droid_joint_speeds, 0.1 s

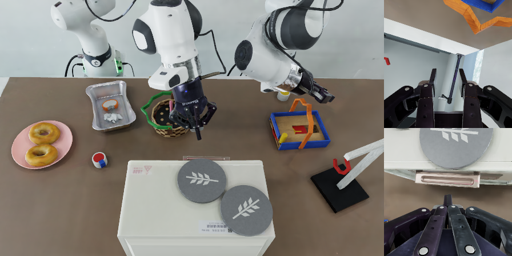R joints 42 11 -8 -105 -2 143 35, 595 7 230, 39 24 -89, 7 -97 -23, 0. L joints -43 0 11 -119 45 81 30, 448 400 232, -11 84 -52, -94 -26 -22, 34. Camera 1059 -40 887, -59 4 -80, 2 100 3

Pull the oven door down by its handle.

[0.37, 0.51, -0.17, 0.74, -0.49, -0.56, 0.44, 1.00, 0.38, -0.09, 0.36, -0.17, -0.16, 0.28, -0.30, 0.61]
